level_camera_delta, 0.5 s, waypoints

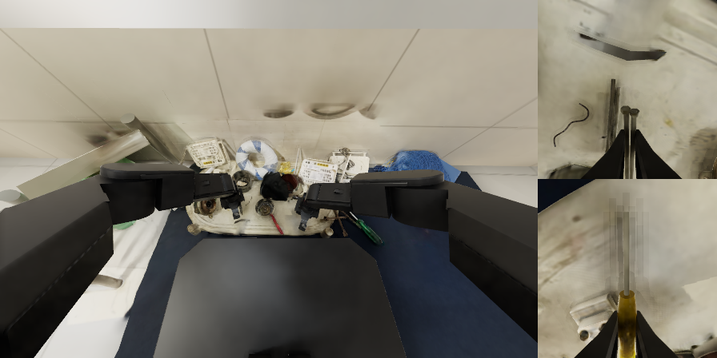R 167 716 226, 0 100 -1, -93 1 36, 13. L -165 699 260, 1 100 -8, -94 -2 -35, 8. Base. Camera 749, 0 86 51, 100 0 0

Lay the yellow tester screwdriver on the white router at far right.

R610460530512561513487 L500460540481438487492
